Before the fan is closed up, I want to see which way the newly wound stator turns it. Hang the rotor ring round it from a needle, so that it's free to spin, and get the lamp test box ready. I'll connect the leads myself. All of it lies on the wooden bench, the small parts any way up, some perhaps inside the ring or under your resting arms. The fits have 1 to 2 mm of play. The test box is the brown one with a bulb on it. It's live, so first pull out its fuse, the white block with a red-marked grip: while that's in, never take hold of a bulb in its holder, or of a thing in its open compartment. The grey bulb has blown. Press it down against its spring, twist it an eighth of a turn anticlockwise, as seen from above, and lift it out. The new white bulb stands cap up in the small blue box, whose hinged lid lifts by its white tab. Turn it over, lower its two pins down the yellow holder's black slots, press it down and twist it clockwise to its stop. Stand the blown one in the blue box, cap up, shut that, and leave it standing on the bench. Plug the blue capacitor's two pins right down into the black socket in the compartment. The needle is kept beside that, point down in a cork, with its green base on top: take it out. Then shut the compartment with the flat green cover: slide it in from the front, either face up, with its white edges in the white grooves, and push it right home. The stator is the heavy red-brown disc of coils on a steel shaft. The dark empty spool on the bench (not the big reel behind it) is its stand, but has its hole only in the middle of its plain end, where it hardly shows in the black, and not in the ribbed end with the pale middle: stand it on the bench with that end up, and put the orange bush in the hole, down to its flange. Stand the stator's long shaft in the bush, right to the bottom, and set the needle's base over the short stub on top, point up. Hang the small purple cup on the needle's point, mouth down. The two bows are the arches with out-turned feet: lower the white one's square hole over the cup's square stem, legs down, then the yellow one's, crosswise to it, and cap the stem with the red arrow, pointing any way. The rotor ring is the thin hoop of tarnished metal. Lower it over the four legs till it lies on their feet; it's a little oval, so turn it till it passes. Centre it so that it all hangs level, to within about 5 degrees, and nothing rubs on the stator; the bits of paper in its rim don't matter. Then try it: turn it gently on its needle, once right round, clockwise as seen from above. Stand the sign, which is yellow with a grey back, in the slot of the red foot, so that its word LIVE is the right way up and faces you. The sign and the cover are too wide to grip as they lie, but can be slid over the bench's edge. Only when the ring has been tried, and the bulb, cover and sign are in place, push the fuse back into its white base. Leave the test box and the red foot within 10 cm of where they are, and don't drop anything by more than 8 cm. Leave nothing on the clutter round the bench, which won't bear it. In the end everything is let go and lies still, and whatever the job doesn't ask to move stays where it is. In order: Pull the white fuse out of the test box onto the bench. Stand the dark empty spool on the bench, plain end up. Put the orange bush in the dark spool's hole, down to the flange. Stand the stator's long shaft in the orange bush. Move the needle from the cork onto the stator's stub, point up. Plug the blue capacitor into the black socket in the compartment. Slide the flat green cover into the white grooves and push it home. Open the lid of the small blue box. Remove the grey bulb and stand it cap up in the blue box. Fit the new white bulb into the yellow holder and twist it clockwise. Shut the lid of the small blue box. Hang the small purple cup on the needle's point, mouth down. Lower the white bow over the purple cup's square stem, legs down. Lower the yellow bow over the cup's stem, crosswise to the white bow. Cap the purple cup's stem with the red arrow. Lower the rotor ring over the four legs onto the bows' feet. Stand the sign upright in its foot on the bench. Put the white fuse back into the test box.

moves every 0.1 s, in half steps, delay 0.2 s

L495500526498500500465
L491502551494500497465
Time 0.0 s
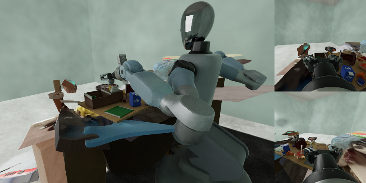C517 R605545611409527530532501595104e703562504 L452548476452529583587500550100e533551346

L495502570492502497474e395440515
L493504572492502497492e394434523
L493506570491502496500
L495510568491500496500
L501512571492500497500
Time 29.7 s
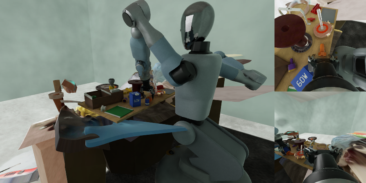C517 R605545611409527530532501595104e703562504 L518600525519594529587497451073e497465441

L502504500
hold
L500502500498500498460
L500502500498500498460
L498502500500500500460
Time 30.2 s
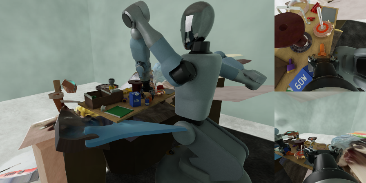C517 R605545611409527530532501595104e703562504 L518601526520594528587496451054e496466442

L500502498500500500460
L500500498500500500460
L500500498500500500460
hold
hold
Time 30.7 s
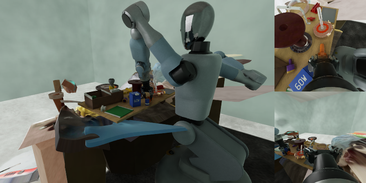C517 R605545611409527530532501595104e703562504 L518601526520594529587497451046e497465441

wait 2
L500484498
L500468498
L499446508502502502490
L499432514503506505490
L497426528506516513490
L493428537506526521490
L492430541508532524490e555466500
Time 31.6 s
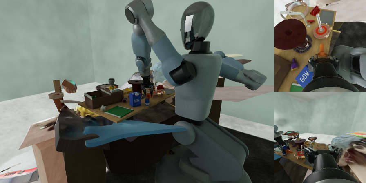C517 R605545611409527530532501595104e703562504 L518588526516595526583501444046e504460436

L491432539508532524490e553468498
L487436536505530525490
L488436534505530525490
L486438532505530525490
L484442530504530523490
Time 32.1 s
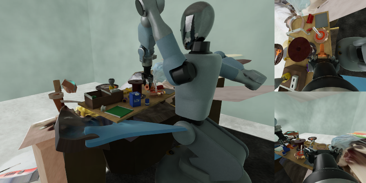C517 R605545611409527530532501595104e703562504 L515572534502596526561519424046e515454435

L483446525502530525490
L479448525503530525490
L478452520503530525490e497500485
L474454518502528525490e487504483
L476458518502528525490
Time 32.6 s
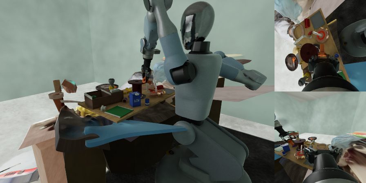C517 R605545611409527530532501595104e703562504 L509560539487595528532531410046e520451433

L473462515502530525490
L469464513501528527490e493502482
L465466512503526527490e485506481
L475470516503526527490
L473474515503526529490
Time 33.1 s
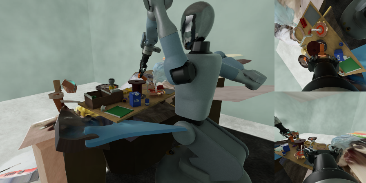C517 R605545611409527530532501595104e703562504 L502551542472590533501535406046e520451430

L472476519503524529490e495502493
L472482517503522529490e487506495
L483486523503524527490
L489490526503526529490
L491492529500524531490
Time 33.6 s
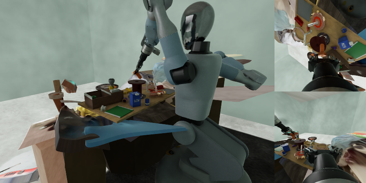C517 R605545611409527530532501595104e703562504 L495546547457579543471533410046e519451429

L493496527500524531490e491504517
L496498532501526529490e478508518
L506506532499526526490
L510504532497526528490
L511508530497526528490e487508528
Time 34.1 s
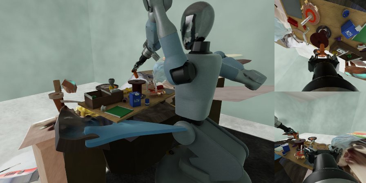C517 R605545611409527530532501595104e703562504 L494545554448566554446523419046e519451433

L510506532499526526490e475512526
L518514532498526524490
L521510530498526524490
L516510525498522522490e477512524
L510508520499516516490e460520517
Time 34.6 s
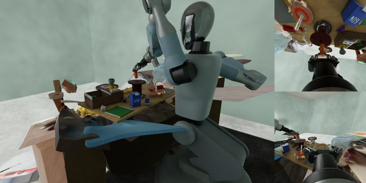C517 R605545611409527530532501595104e703562504 L498547561447554565425504435046e519452440

L514516513499510506490
L511514508500506502490
L507512507500504502490e464520510
L503512507500504502490e453524510
L509514508500504500490
